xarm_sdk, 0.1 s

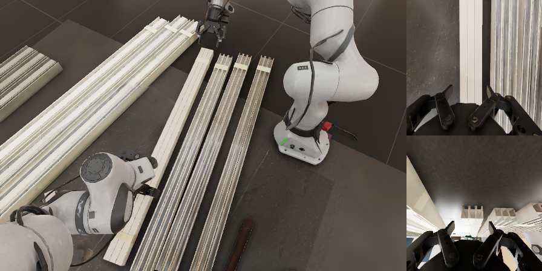R 561 -651 58, -22 71 -67, -95 -30 -1, 88. L 341 82 60, 3 -13 -99, -96 -29 1, 88. Camera 39 135 886, 27 -38 -88, -82 -57 0
right.set_servo_cartesian([561.2, -650.7, 57.8, -179.5, 47.9, -72.3])
right.set_gripper_position(845)
left.set_servo_cartesian([340.9, 82.2, 59.6, 179.7, -7.4, -73.4])
left.set_gripper_position(850)

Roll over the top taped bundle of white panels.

right.set_servo_cartesian([563.3, -651.6, 53.7, -179.9, 48.0, -72.9])
right.set_gripper_position(848)
left.set_servo_cartesian([341.1, 82.9, 60.5, 179.9, -7.8, -73.5])
left.set_gripper_position(846)
